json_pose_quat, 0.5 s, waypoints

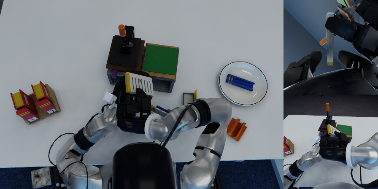R 243 18 222, 99 14 4, -6 61 -79, 30, tips -13 65 129, -14 103 127, -49 43 59. L 282 -22 183, 8 -90 42, 100 8 -3, 64, tips 13 45 128, 13 119 136, 46 40 57. Camera 1 0 849, 36 -1 -93, -2 -100 0
{"right": {"position": [0.243, 0.018, 0.222], "rotation": [0.667, -0.347, 0.601, -0.270], "gripper": 0.030, "thumb": [-0.013, 0.065, 0.129], "index": [-0.014, 0.103, 0.127], "middle": [-0.049, 0.043, 0.059]}, "left": {"position": [0.282, -0.022, 0.183], "rotation": [0.613, 0.359, 0.403, -0.577], "gripper": 0.064, "thumb": [0.013, 0.045, 0.128], "index": [0.013, 0.119, 0.136], "middle": [0.046, 0.040, 0.057]}}

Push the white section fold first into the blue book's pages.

{"right": {"position": [0.256, 0.019, 0.228], "rotation": [0.673, -0.338, 0.599, -0.273], "gripper": 0.036, "thumb": [-0.013, 0.066, 0.129], "index": [-0.014, 0.102, 0.127]}, "left": {"position": [0.282, -0.022, 0.184], "rotation": [0.613, 0.360, 0.403, -0.576], "gripper": 0.021, "index": [0.013, 0.120, 0.136]}}
